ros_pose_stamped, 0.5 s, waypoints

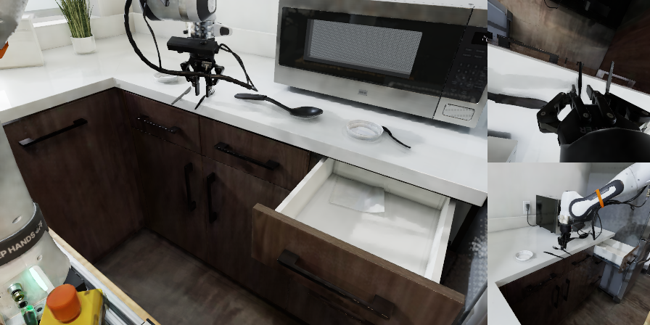R 638 192 26, -2 2 -100, -36 93 3, 32. Camera -54 -506 398, 67 51 -55, 62 -79 1
pose: {position: {x: 0.6376, y: 0.1916, z: 0.0264}, orientation: {x: 0.181, y: -0.983, z: -0.013, w: 0.006}}
gripper: {position: 0.0319}

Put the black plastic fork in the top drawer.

pose: {position: {x: 0.6375, y: 0.1919, z: 0.0114}, orientation: {x: 0.174, y: -0.985, z: -0.001, w: 0.002}}
gripper: {position: 0.0324}
